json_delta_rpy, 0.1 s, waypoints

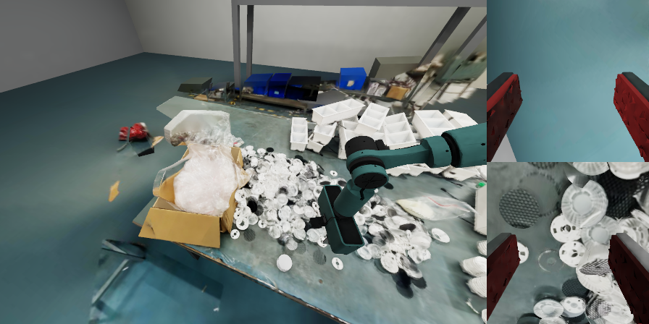R 572 -251 100, 2 -9 -100, 100 -6 3, 46. L 504 724 289, 7 73 -68, 25 -67 -70, 46. Base. Camera 390 -1 600, 70 0 -72, 0 -100 0

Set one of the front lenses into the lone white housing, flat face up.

{"right": {"position": {"x": 0.0, "y": 0.0, "z": -40.0}, "rotation": {"roll": -19.0, "pitch": 1.2, "yaw": 29.6}, "grip": 0.43}, "left": {"position": {"x": 0.2, "y": -0.1, "z": -0.1}, "rotation": {"roll": -0.7, "pitch": 0.0, "yaw": 0.0}, "grip": 0.52}}
